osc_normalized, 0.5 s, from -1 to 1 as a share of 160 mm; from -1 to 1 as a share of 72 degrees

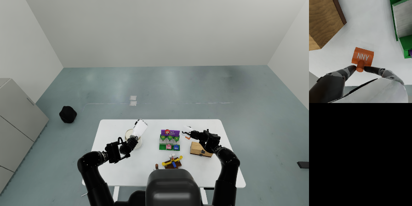R 571 -248 33, 21 -33 -92, 49 85 -20, 14, tips -25 138 199, -32 171 214, -39 127 163, -60 130 156, -81 134 150. L 559 132 188, 55 0 -84, 61 -69 40, 24, tips 29 115 189, 30 176 200, 37 127 148, 58 132 141, 79 136 135. Camera -72 22 1126, 69 1 -73, -2 -100 -3

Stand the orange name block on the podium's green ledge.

[-0.005, 0.003, 0.093, 0.000, 0.000, 0.000, 1.00, 0.000, 0.000, 0.000, 0.000, 0.000, 0.000, 0.000, 0.000, 0.000, 0.000, 0.000, 0.000, 0.000, 0.000, 0.000, -0.004, 0.001, 0.000, 0.000, 0.000, 0.000, 0.40, 0.000, 0.000, 0.000, 0.000, 0.000, 0.000, 0.000, 0.000, 0.000, 0.000, 0.000, 0.000, 0.000, 0.000, 0.000]
